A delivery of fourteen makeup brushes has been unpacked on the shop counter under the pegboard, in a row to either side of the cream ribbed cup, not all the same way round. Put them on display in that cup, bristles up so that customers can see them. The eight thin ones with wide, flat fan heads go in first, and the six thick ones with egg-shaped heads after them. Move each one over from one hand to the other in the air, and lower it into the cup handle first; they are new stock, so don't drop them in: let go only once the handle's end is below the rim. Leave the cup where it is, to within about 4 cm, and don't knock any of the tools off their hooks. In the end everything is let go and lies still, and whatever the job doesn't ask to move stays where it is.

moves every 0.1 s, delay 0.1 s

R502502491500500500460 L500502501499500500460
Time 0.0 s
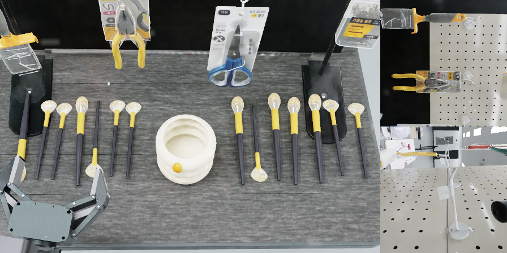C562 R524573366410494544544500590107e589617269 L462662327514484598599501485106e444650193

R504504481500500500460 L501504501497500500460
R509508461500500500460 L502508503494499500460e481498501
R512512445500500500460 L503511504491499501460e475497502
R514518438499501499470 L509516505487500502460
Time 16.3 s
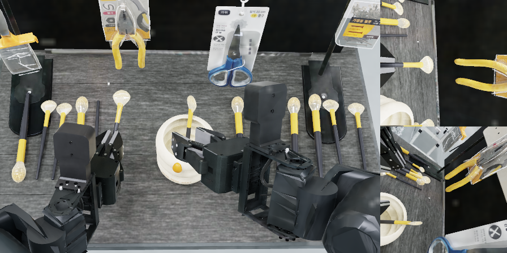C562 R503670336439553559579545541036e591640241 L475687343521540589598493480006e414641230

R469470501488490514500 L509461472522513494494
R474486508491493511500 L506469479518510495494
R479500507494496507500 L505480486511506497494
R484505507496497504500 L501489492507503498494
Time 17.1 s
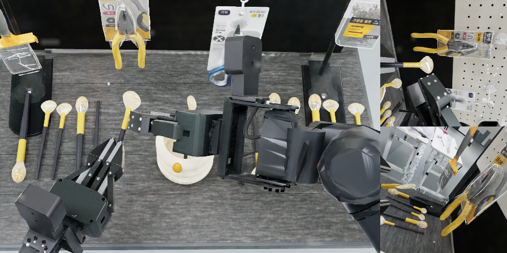C562 R488660337421547540561568541036e583637252 L479669331541505591591495459006e406638219

hold
R494505501501499500487
R489509501501499500487
R483512503500499500491
R480512506
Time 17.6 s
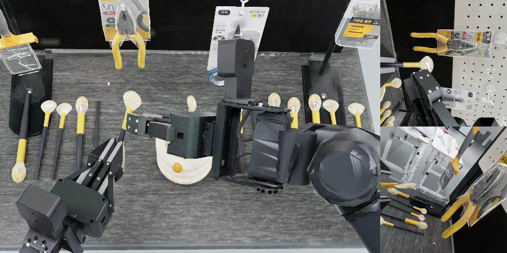C562 R485663338421546539561568542025e581637253 L479669331541505591591495459006e406638219

R484509506
R490505504e498494508
R496502502500500500476e503494506
R500502501500500499476
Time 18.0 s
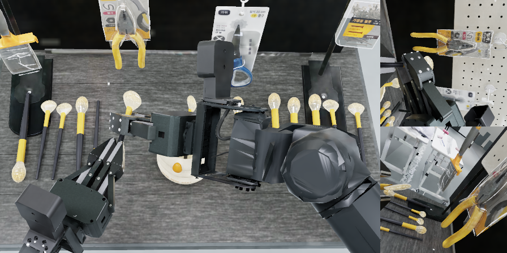C562 R480666339420546539560568542019e577636255 L479669331541505591591495459006e406638219

R501502501500500499486
R501501501500500500494
R501501501500500500494
R501501501500500500494
L500500500500500500514
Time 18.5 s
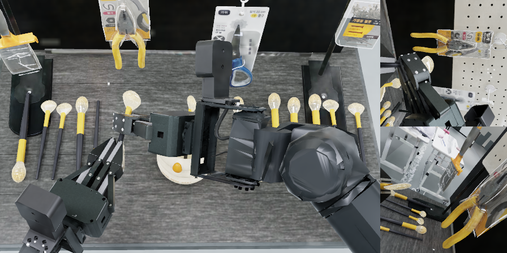C562 R479666340420546539560568542007e578635256 L479669331541505591591495459007e406638219

L500500500500500500514
L500499500500500500511
hold
hold
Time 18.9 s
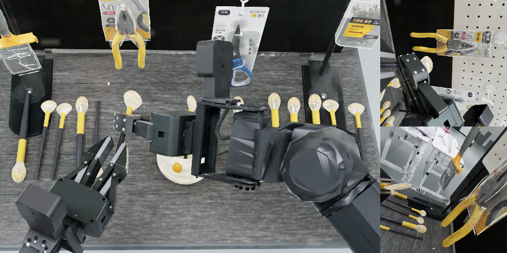C562 R480666340420546539560568542007e578635256 L479669331541505591591495459018e406638219

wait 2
L496497494
L493493488
R503498500502502498494 L490498488495498501500
R506496501505503495494 L488504490491495501500
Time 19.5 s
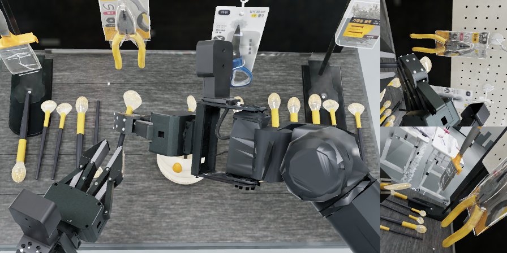C562 R480666340421547540561567542007e579635256 L478668329541507591591495459018e404636218

R513492502510505490494e516498496 L487517497485491504500
R520489504514508486494e520498495 L485531503478487506500
R524488506517509483494 L485535511476485506500
R525488509519509482494 L486537517476485506500
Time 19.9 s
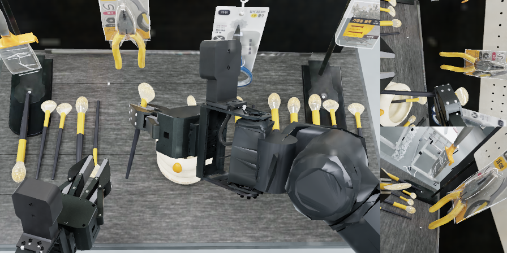C562 R487663343434551555575548545007e584635254 L471679328525534591597493476018e402634219

R524494513518509483494 L487540523478486505500
R524498516517509483494 L486542528480487505500
R519501514514508486494 L488536527484489504500
R514500513512506489494 L491528525488492503500
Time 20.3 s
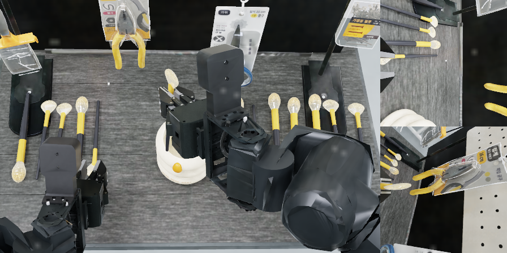C562 R498660349456548576590516541007e587635253 L465697335504563578600497497018e411639228

R509501509508504492494 L494519517493495502500
R507502506504503495494 L496511512496496501500e515505510
R503501503502501498494 L499506505498498500500e509504503
L500501502
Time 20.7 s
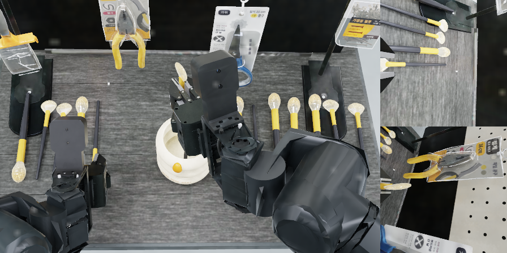C562 R502661353465544583593503538007e587634253 L463704341497570571600500504018e418642235

hold
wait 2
R500509499498501499494 L499501510
R500517499 L499503518
R498529498496500499494 L498505533
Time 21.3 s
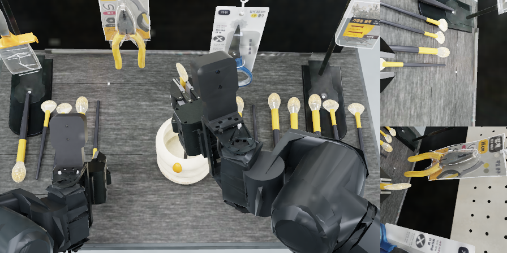C562 R502662353466544583593502537007e586635253 L463705343497571571600499505018e420642238

R497537496494500499494 L498508542500499501500
R497539496494500499494 L497507543
R496538497495500499494 L499506541
R497533497495501498494 L499512526
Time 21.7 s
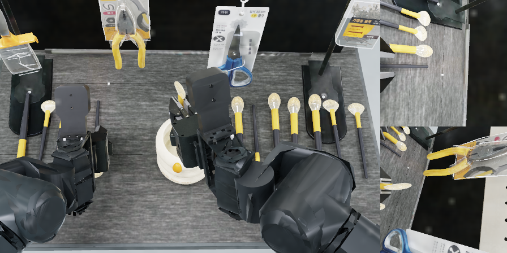C562 R502676353467550580593503537007e583636252 L462709359496571571600500506018e428640248

R497527497496500499494 L500517514
R497517498 L500517503
R499512498498500499494 L501511500
R498505498499500500531 L501504501500499500481
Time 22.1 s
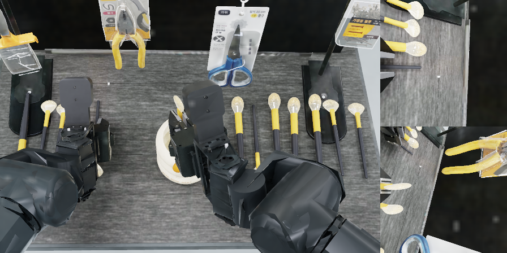C562 R501685352468554578593503536007e580637252 L462714364496571571600500506018e434638254

R498502498499500500531 L501502500500499500481
R499501499500500500524 L501501500500500500489
R499501499500500500507 L500501499499500500494
L500501499499500500494
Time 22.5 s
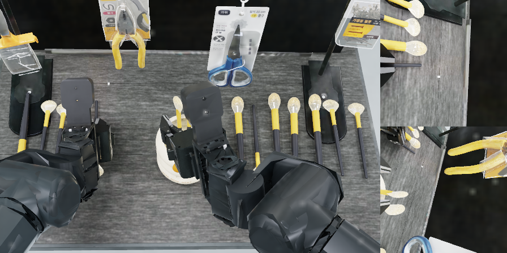C562 R501686352468555578593503536035e580638252 L462715364495570571600500507006e435639255

R499501498 L500500499500500500494
R499501499
R502497492 L500497498
R505493485 L499493497
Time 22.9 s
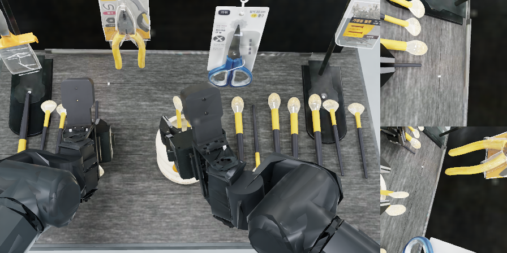C562 R501686352468555577593503536035e580638252 L462715364496570571600500506006e435639255

R508491475502499498500 L501484494
R509489469506498496500 L501477491499501499494
R501490465514495491500 L507472486498505496494
R494492465521492487500 L510470482497508494494
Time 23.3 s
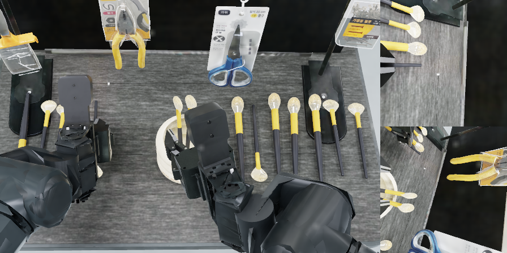C562 R504681342470550581593495537035e587639246 L463708361498572569600499505006e429639251

R486495466524490486500 L514469477496510491494
R486497469525491485500 L516468475495511490494
R485497470524491484500 L517467476495513489494
R486497471524491484500 L518466478495513489494
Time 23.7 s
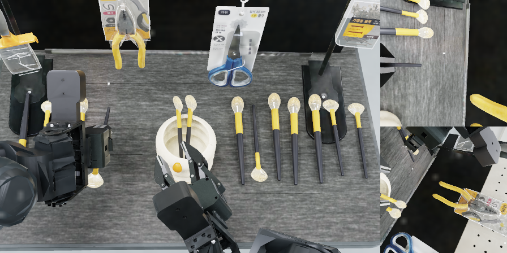C562 R499677330467525591583462540035e591640242 L470696351518576563598485490006e419637247

R487496474525491484500 L517465480494513489494
R487497474525491484500 L519464482494513489494
R486496475526491484500 L516463486495512490494
R485495475526491484500 L516465486496512490494
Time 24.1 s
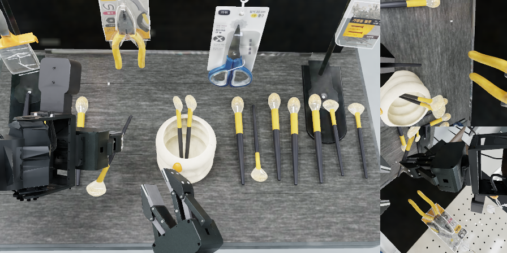C562 R494675321460502592569434531035e591640242 L477685342538577551592470476006e413633248

R484495482525491484500 L513470489496510491494
R483494488525491484500 L511475490497508493494
R484492501521493487500 L509480493498506494494
R485493511517494489500 L507484494498505495494
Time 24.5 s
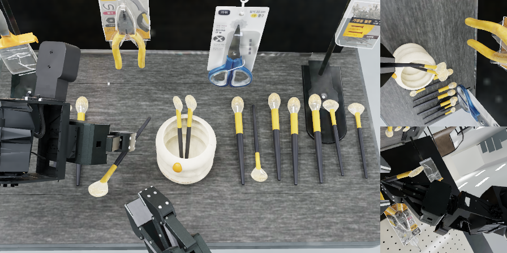C562 R487672313445478581546412507035e587639247 L484673335556574537582455465006e410629251

R489493513512496493500 L504489496498504497494
R493496510508498495500 L502492499
R496498504504499498500 L501496500
R499499502
